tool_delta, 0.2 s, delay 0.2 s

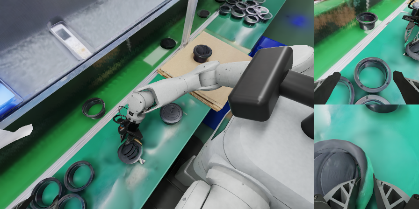R -163 723 183, -39 79 -48, -78 0 63, 20. L -360 554 -37, 1 64 76, 100 0 -1, 82. Camera 755, 0 87 48, 100 0 0

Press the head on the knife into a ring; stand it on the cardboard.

R513501474500500500480 L500500500500500500500
